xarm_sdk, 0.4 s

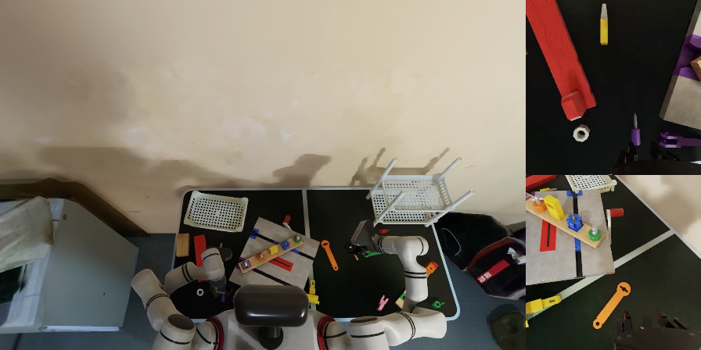R 345 -332 153, 30 32 -90, 84 -53 9, 43. L 165 185 66, -16 2 -99, -14 -99 0, 25. Camera -12 21 1329, 50 0 -87, 0 -100 0
right.set_servo_cartesian([345.1, -332.2, 153.1, 174.2, -25.4, 60.4])
right.set_gripper_position(576)
left.set_servo_cartesian([164.6, 185.2, 66.1, 179.8, 9.2, -8.1])
left.set_gripper_position(344)

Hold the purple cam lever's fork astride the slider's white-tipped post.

right.set_servo_cartesian([344.9, -332.4, 153.2, 174.2, -25.4, 60.4])
right.set_gripper_position(591)
left.set_servo_cartesian([162.9, 185.1, 54.8, 180.1, 10.0, -6.5])
left.set_gripper_position(351)
